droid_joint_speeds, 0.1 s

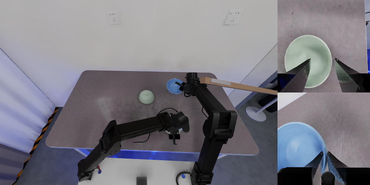R joints 2 114 99 -34 4 30, 540 -299 152, 64 -7 -77, -40 -88 -25, 7. L joints -67 130 116 -47 -5 28, 240 -203 101, 25 -41 -88, -96 -2 -26, 45. Camera -63 8 800, 65 3 -76, 5 -100 0

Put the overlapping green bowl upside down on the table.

[0.00, 0.00, 0.00, 0.00, 0.00, 0.00, 1.00, 0.00, 0.01, 0.02, 0.00, 0.00, 0.00, 0.50]
